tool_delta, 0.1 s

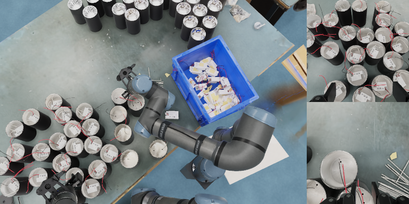R -117 1243 435, -24 94 25, 72 0 70, 28. L -349 1048 -27, -33 88 34, 74 2 67, 88. Camera 1482, 0 96 28, 100 0 0

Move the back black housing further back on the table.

R512490525500499500501
